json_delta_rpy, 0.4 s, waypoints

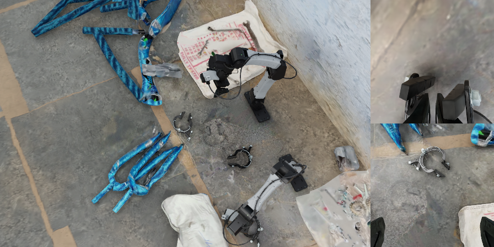R 270 -258 307, 48 1 -88, -2 -100 -2, 98. L 367 366 26, -2 1 -100, -69 -72 1, 9. Camera 829 764 2269, -17 -41 -90, -93 38 0

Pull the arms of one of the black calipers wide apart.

{"left": {"position": {"x": -5.0, "y": -6.6, "z": -7.2}, "rotation": {"roll": -0.8, "pitch": 0.1, "yaw": -1.9}, "grip": 0.72}}
